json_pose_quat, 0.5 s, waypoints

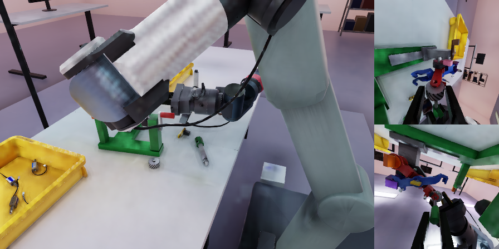R 297 9 155, 98 20 0, -19 94 -26, 16. L 375 33 160, 18 -74 -65, 9 -64 76, 36. Camera -87 676 538, 33 -77 -54, -92 -39 -1
{"right": {"position": [0.297, 0.009, 0.155], "rotation": [0.706, -0.165, 0.688, -0.024], "gripper": 0.016}, "left": {"position": [0.375, 0.033, 0.160], "rotation": [0.415, 0.904, 0.081, 0.064], "gripper": 0.036}}

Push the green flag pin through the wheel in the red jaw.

{"right": {"gripper": 0.000}, "left": {"position": [0.377, 0.029, 0.158], "gripper": 0.000}}
